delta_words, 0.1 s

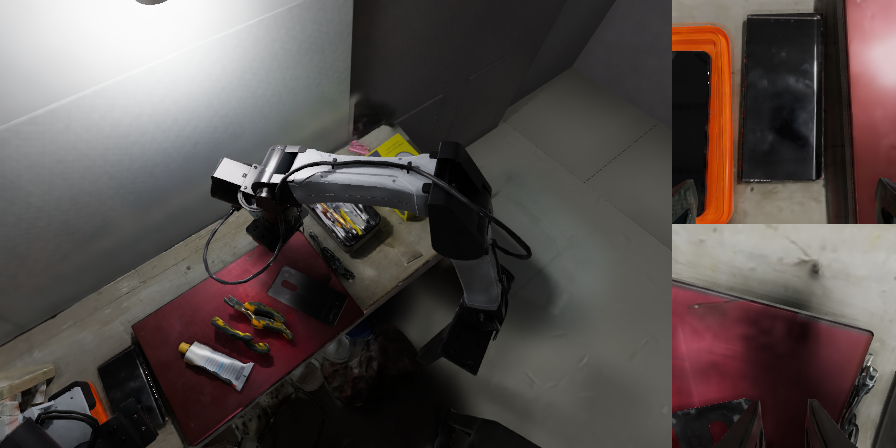R -116 654 328, -14 98 13, 61 -1 79, 24. L -343 640 -9, -30 86 41, 80 0 59, 85. Camera 759, 0 88 48, 100 0 0

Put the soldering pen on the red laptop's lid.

R right 23 down 2 away 27 tipnear 1 close 1 L right 0 close 1
